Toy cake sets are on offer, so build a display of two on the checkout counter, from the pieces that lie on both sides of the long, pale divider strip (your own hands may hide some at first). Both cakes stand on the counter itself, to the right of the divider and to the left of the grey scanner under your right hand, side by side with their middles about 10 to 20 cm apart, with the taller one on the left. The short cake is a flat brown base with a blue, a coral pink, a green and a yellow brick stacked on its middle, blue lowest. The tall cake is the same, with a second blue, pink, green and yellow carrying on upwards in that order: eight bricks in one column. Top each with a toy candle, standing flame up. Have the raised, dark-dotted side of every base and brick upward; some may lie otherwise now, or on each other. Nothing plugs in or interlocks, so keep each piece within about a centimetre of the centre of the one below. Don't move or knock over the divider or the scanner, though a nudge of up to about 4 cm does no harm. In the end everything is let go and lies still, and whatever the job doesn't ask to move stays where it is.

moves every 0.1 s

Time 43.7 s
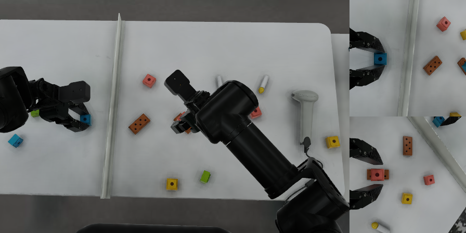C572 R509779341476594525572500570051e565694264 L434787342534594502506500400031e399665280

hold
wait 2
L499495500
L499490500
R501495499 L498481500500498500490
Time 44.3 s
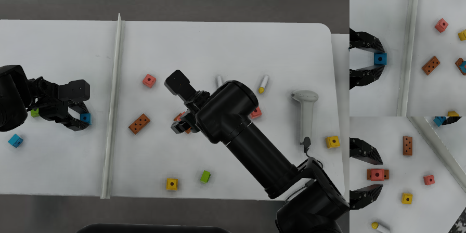C572 R509779340476594525572500570052e566693264 L434785343534594502507500400031e397662280

R501491498 L497475499500497500490
R502483498500501500500 L500469500500493501490
R503478497501502500500e511497501 L502466500500489501490
R513480500505504502500e521501490 L511466499500489500490e483484489
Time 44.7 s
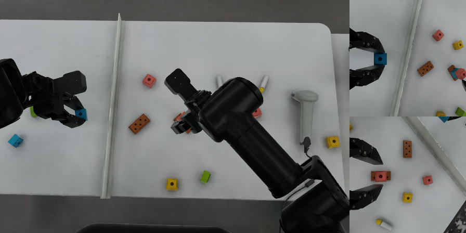C572 R510772339476593527573499568052e569693263 L433773342532595506519500402031e390654278

R525486504507506503500 L516468500500489500490e487488491
R531496501506508504500 L528477499500489499490
R531500500506508505500 L533486499501489500490
R534502501507507504500 L535493497500489500490
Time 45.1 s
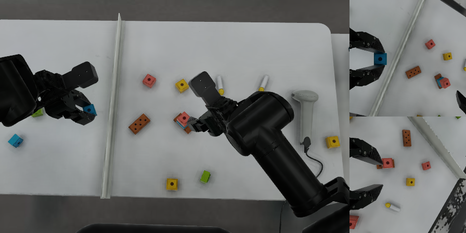C572 R523770341475589539580496560052e578696252 L443765342530595512537500407031e389652277

R534503500507507504500 L537497495500489500490
R533504500506507504500 L536499496500489500490
R534505501506507504500e524498473 L537500495500489499490
R533504501506507504500 L534506496500489499490
